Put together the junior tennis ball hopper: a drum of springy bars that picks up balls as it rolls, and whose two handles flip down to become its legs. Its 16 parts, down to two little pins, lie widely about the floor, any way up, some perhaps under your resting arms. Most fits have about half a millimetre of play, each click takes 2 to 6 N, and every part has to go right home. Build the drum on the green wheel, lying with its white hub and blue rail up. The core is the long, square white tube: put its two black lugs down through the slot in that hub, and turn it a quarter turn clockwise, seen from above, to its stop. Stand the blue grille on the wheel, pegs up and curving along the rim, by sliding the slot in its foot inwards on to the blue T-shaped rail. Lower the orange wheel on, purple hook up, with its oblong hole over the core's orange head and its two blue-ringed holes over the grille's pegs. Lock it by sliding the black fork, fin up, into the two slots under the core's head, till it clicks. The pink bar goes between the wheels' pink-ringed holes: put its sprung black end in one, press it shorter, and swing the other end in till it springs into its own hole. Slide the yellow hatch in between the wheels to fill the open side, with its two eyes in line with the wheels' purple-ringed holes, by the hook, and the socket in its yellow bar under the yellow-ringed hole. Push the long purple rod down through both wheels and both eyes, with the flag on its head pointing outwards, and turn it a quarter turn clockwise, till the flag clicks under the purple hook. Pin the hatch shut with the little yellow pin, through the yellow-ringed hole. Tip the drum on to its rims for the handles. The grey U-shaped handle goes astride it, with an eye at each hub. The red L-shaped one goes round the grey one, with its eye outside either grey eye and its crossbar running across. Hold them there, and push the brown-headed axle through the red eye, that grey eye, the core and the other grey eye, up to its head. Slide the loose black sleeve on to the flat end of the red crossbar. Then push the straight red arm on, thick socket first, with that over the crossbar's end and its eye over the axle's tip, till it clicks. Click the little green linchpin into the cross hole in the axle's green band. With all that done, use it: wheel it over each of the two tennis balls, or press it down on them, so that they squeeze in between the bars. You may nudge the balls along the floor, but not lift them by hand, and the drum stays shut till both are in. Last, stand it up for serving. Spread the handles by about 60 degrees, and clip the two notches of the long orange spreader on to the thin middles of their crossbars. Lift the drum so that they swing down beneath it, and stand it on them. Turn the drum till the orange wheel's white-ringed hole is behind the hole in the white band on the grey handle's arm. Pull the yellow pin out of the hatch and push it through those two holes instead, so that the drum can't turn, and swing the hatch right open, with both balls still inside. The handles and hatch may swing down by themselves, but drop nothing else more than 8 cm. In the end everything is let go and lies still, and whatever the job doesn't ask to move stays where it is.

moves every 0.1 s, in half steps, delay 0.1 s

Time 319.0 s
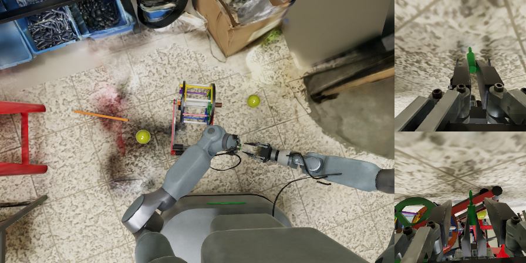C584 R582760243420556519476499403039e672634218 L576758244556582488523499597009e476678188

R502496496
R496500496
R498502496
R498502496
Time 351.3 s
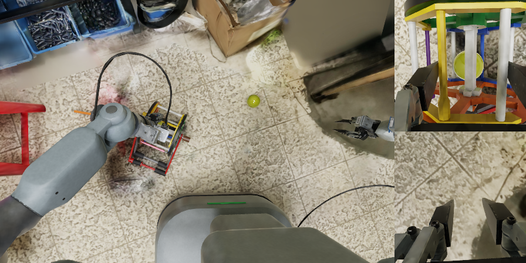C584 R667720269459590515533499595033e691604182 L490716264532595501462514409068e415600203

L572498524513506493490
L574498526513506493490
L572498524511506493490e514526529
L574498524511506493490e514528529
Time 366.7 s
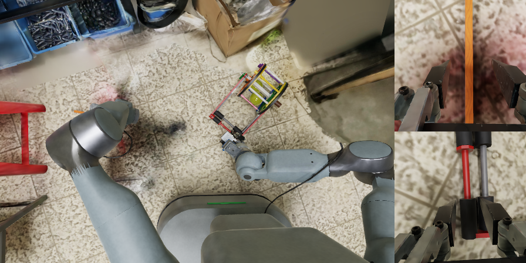C584 R565763261500590543560466572028e642650235 L413765282452587508515500599046e454615251

R502554524500500498494 L474552502502502500477
R506544521500502496495e466494527 L476544496500502500484
R507528511e472486530 L482522503
R503516516 L489516509
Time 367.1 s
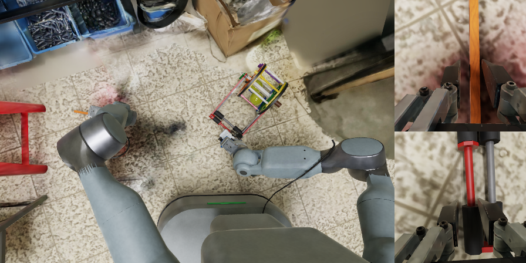C584 R564771264501591542560466572023e638650237 L410772282452587508516499599023e455621249

R505520512 L490520503
R503520508 L488520499
R502514504500500500478e485490517 L492512499500500502477
R500508500500500500478e484486521 L496506500500500502477
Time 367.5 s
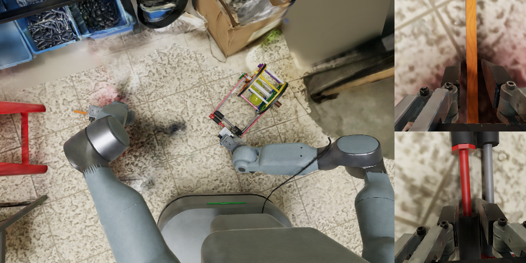C584 R565774266501590543560465572017e635650240 L408776282452587509516499599018e456625248

R500500504500498500488 L500502500500500500488
R500502500500498500491 L500502500500500500491
R495472492489500509491 L500502500500500500491
R489444485478500518491 L500502500500500500491
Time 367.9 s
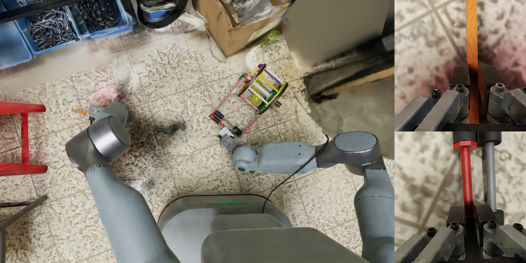C584 R565774266500591541560467573010e634647242 L408776283451587509516499599010e457626248

R490452495485500513491
R490450497487500513491e526444526
R489438487478500518491e536424527
R494452498487498513491
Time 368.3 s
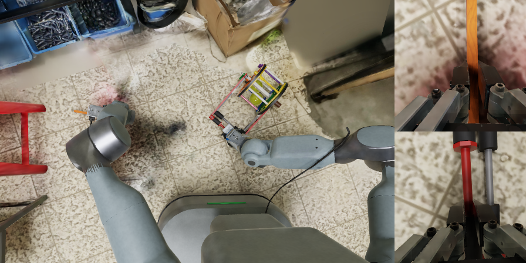C584 R563764263490595528563484576010e642637246 L407776283451587508516499599010e457626248

R500452504489498513491
R496438494478498518491
R498452502487500513491e519440516
R499450510489502513491e515434517
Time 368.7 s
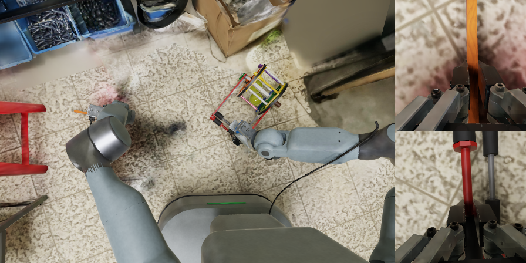C584 R562753263479596516564501577010e650625247 L407776283451587508516499599010e457626248

R504438500479498516491
R504452506487500511491
R507454513487500511491
R505438506478500518491e520432502
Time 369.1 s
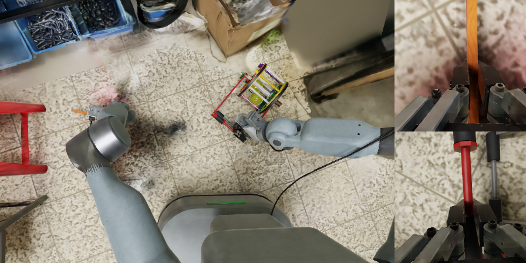C584 R563744263470595505563516576010e654614249 L407776283451587508516499599010e457626248

R507454515487502513491e505438508
R516458523489500511491
R517444515481500516491
R513458519487502511491
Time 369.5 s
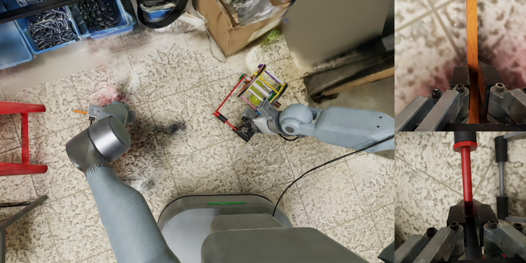C584 R564733264459591492560533573010e656603249 L407776283451587508516499599010e457626248

R516464523489502509491e493454509
R513458517485500513491e487448513
R516460521487500511491
R515480517494500505491
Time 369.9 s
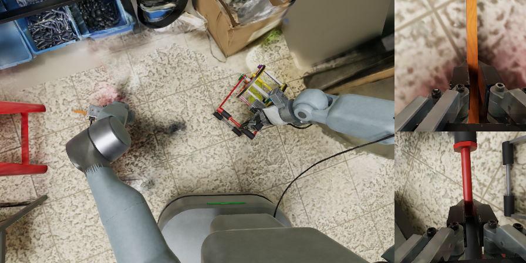C584 R566724267451585483556547568010e657595249 L407776283451587508516499599010e457626248

R513484515496500506491e487476509
R511480513494500505491e483470513
R513482515494500504491
R509486511494500504491
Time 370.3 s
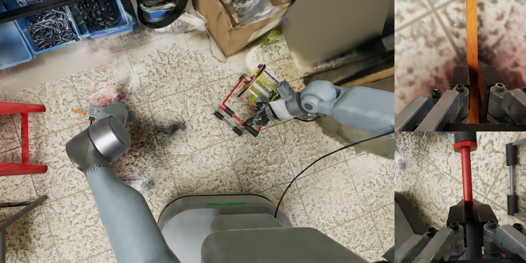C584 R568720270447582478554553566010e655591250 L407776283451587508516499599010e457626248

R507488509496500504491
R507488509496500504491e481478511
R507488509496500504491e477474514
R509488509496500504491
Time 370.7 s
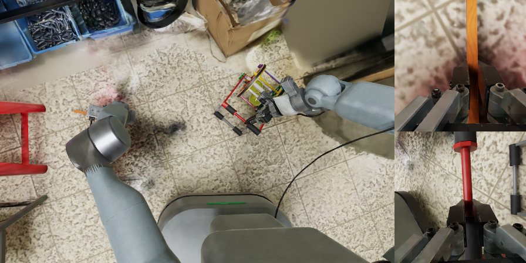C584 R569717271444579475552557564010e653589251 L407776283451587508516499599010e457626248

R507492507
R504498504
Re490490505
Re490490505
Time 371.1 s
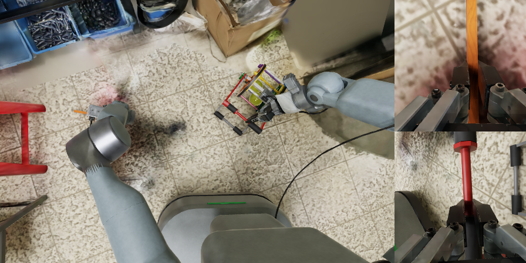C584 R569716272443578474551559563010e652587252 L407776283451587508516499599010e457626248

hold
hold
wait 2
L500490498
L500476498
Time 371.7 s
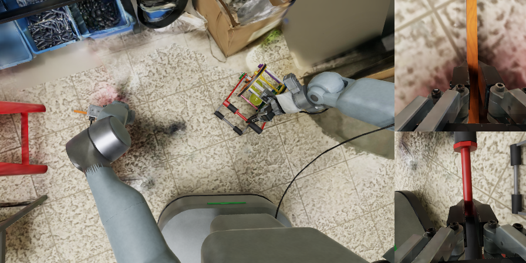C584 R570716272443578474551559563010e651586253 L408776283452587508516499599010e456625248

L498466500
L494462502
L520444498501500492491
L543426495501500484491
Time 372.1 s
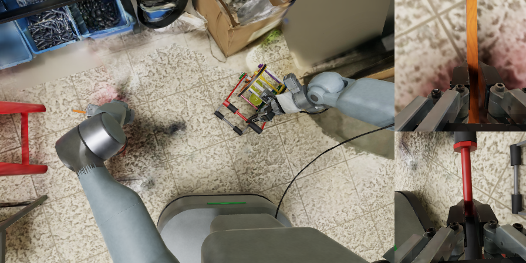C584 R570716272443578474551559563010e651586253 L409769282453588508516499599010e454617249

L569412495502498474491
L589408489503498468491
L593410489503500468491
L597416488503500468491
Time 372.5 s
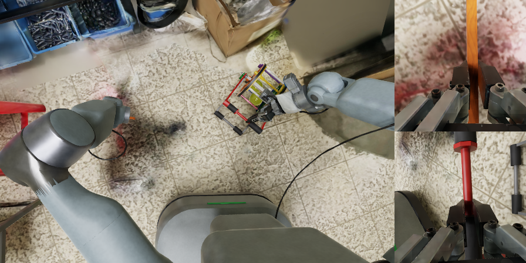C584 R570716272443578474551559563010e651586253 L426750282473596510514494599010e443594245

L603430488505496464491
L609444489505494462491
L617456487505492460491
L625462492507492458491
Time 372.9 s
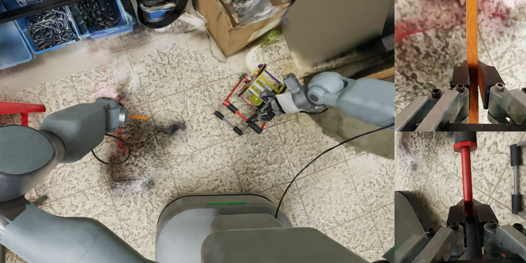C584 R570716272443578474551559563010e651586253 L445739279495599512509488599010e436582237

L625472490509488459491
L627480490509484461491
L629488488509482459491
L632494485507482458491
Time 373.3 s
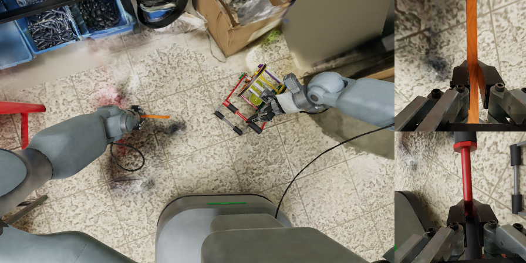C584 R570716272443578474551559563010e651586253 L471734279523595521494480598010e429582229

L628500480507480460491
L632500485507478462491
L630506480505476462491
L630508482507474462491
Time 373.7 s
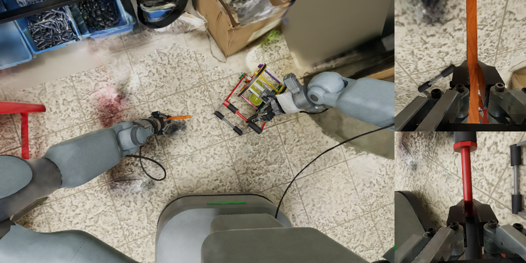C584 R570716272443578474551559563010e651586253 L497734277544584532472479594010e427592227

L628514478505472466491
L630516476503472468491
L630520478503472468491e535608517
L626526478503470468491e543620512
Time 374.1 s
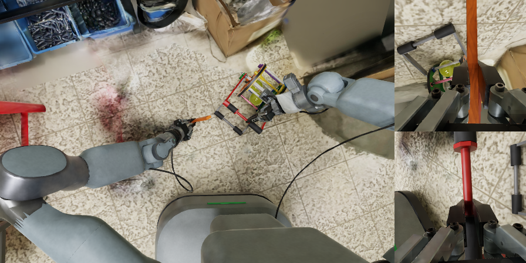C584 R570716272443578474551559563010e651586253 L524736275555569547448484584010e432609232

L622534480502468470491
L622540482500468472491
L605536490500472476491
L587532497501476482491
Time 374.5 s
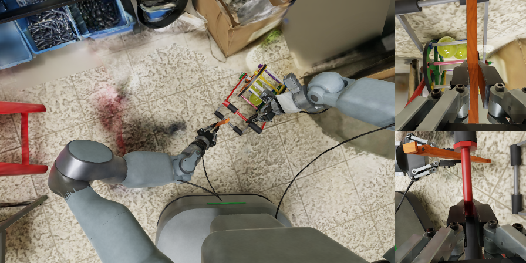C584 R570716272443578474551559563010e651586253 L549742272556556562428496569010e444633235

L547518510501486492491e535554487
L523508512e509522489
L504500522
L507500515
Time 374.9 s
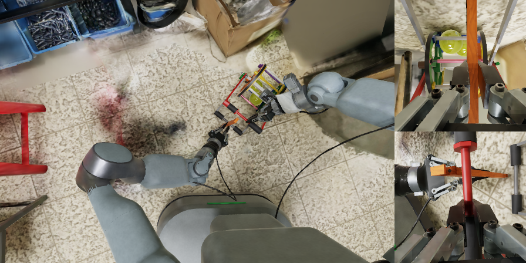C584 R570716272443578474551559563010e651586253 L559745274553552566422500563010e452644233

L507500507
hold
hold
hold
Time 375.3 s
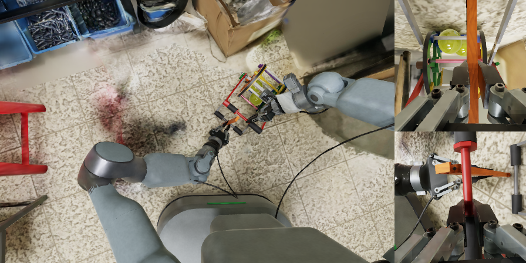C584 R570716272443578474551559563010e651586253 L560745275553552566422500563010e453644234

hold
L502500504
R500502500 L502500506
L504500506502502498491
Re483488509 L504502506
Re481486511 L502504506
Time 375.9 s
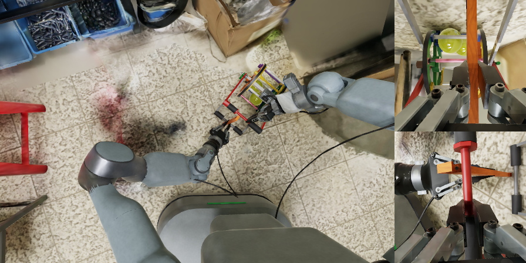C584 R570716272443578474551559562010e651586253 L560745276554552566422500563010e453644234

L504504504
L504502504
L502500500
hold
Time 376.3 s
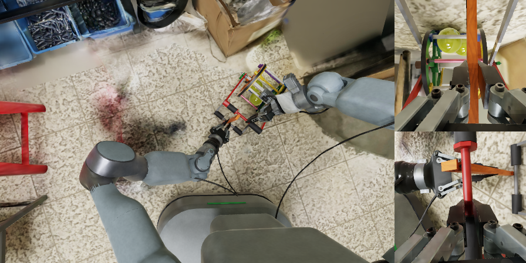C584 R570716272443578474551559563010e649585254 L561746277554551566423500563010e454644234

hold
hold
hold
hold
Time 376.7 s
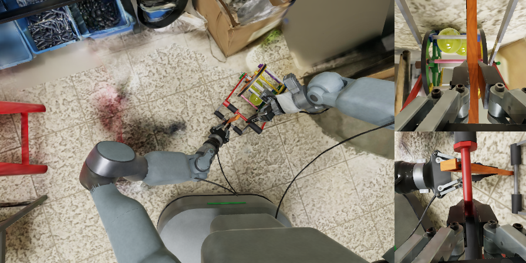C584 R570716272443578474551559563010e649585254 L561746277554551566423500563010e454645234

hold
L500502500
L498504500
L500504502
L502502502
L504502504
L506500504
L506500504
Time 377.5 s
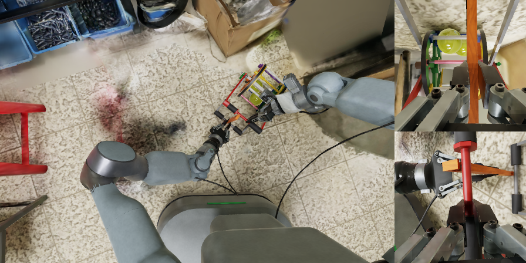C584 R570716272443578474551559563010e649584254 L561746277554551566423500563010e454645234

L504500504
L502502506
L504502506e496504494
L505500508e498506494
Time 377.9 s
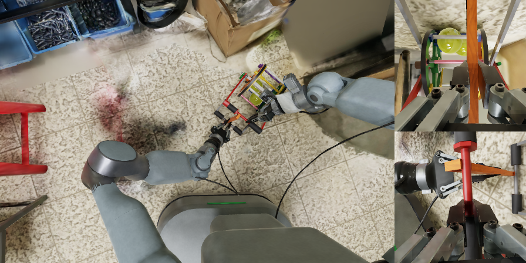C584 R570716272443578474551559563010e649584254 L562746278554551566423500563010e455645234

L503500508
L501502508
L503502510
L503502510
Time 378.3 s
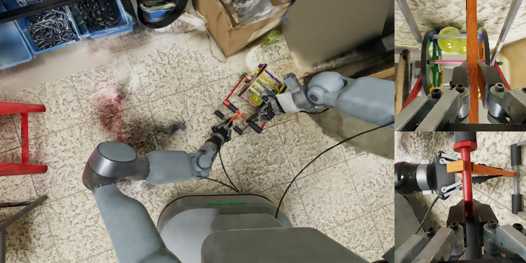C584 R570716273443578474552558563010e649584254 L563746279555551566423501563010e455646234

R498498496 L505500512
R498498496 L505500512
R496498496 L505500514
R496498496 L503500510
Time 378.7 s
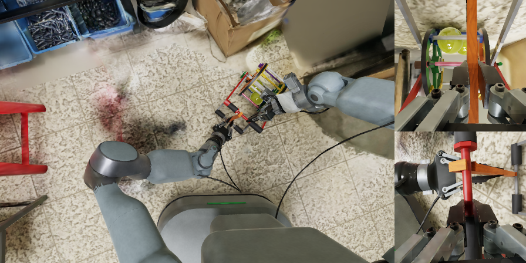C584 R570716273443578474552558563010e649584254 L564746279555551566423501563010e456646234

R498498498 L499500508
R498498498 L499500508
R498498498 L500500506
R498498498 L500500506
L499500508
L499500508
L500500506
L500500506
L499500508
L500500506
L500500506
L499500508
L500500506
L500500506
R498496498 L499498508
R498494498 L500496506
R496496498 L501496508502500500491
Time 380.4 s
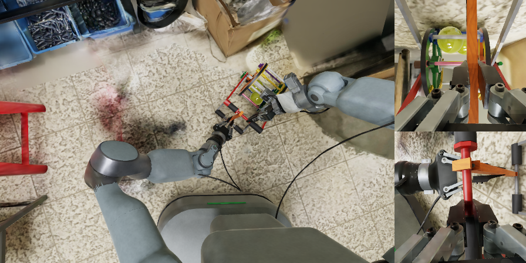C584 R571716273443578474552558563010e649584254 L564746280555551566423501563010e456646234

R496498500 L501498510504500498491
Re485488507 L501498512
Re483486509 L501500510504500498491
L503498508
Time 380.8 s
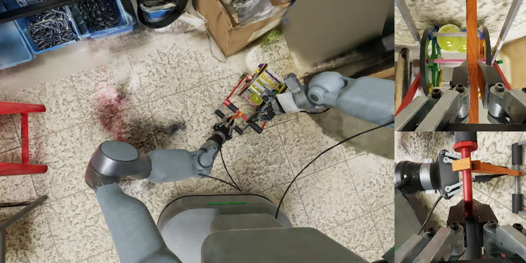C584 R570716272443578474552558563010e648583254 L565746280555550567423501564010e456646234

L503498510504500498491
L503498510
L503498510504500496491
L503498510e501508492
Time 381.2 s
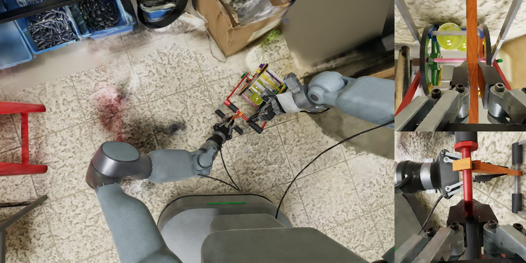C584 R570716273443578474552558563010e647583255 L565746280556548567423501564010e457647234

Re488490505 L503498510
R496498500e488490505 L501498510
R496498498 L499498510
R496496498 L499496510
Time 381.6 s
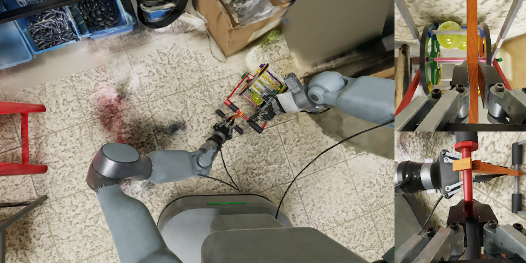C584 R571716273444578474552558563010e646582255 L565746281557547568423501564010e457648233

R496496498 L499496510
R494496498 L499498510
R494498498 L499498510
R494498498 L499496510
R494496498 L499496510
R494496498 L499498510
R494498498 L499498510
R494498498 L499496510
R494496498 L499496510
R494496498 L499498510
R494500498 L498500506
R494502498 L496500502
R494500500500500502517 L496500502502498502517
R496500500500500502517 L496500504502500502517
R500502502500500500513 L500500502500500500514
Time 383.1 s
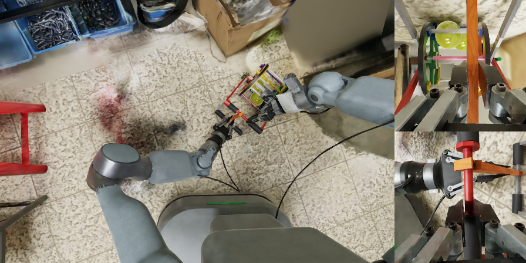C584 R569715271442576473550560562022e646582255 L565746281556547568423500563022e457648233

R511510511
R513512513504502494500
R511508511
R506502504
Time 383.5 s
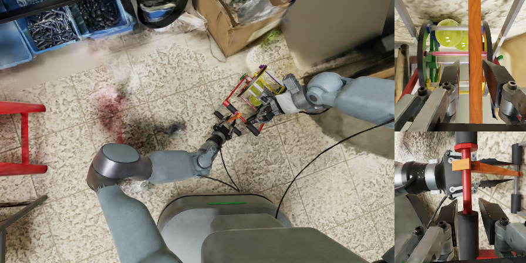C584 R570716272443578474551559563025e646582255 L565746281556547568423500564025e457648233

hold
hold
hold
hold
hold
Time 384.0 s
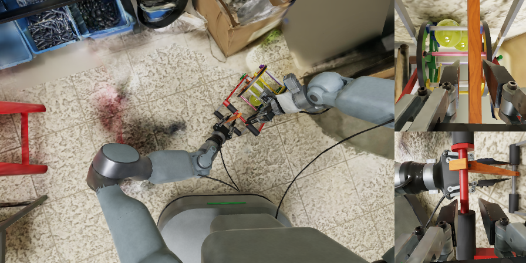C584 R570716272443578474552558563025e646582255 L565746281556547568423500563025e456648232

hold
R508488505 L487490487
R517476509 L476480472
R525468514 L467476461
R527466512 L469472455
R530480523504500496505 L471466466493500491509
